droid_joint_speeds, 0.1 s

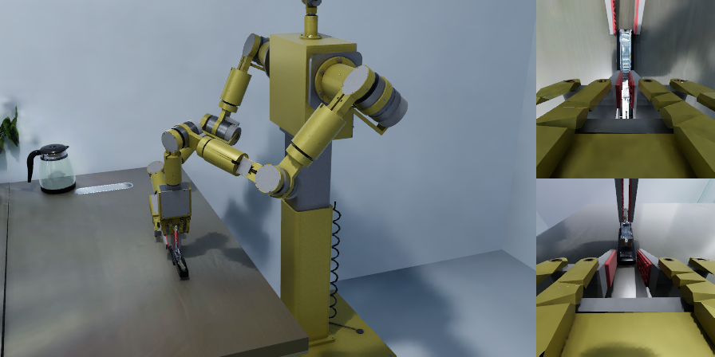R joints -66 91 -134 42 -79 48 -108, 477 34 17, 6 91 -40, 100 -6 0, 28. L joints -128 -97 143 -75 -34 95 37, 482 119 52, -2 -19 -98, -100 6 1, 8. Torso joints 233. Base. Camera 815 1781 872, -33 -88 -34, -94 35 0

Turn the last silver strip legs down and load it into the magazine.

[0.00, 0.00, 0.00, 0.00, 0.00, 0.00, 0.00, 0.80, -0.02, 0.02, 0.03, 0.00, -0.04, -0.02, 0.00, 0.89, 0.000, 0.000, 0.000, 0.00]
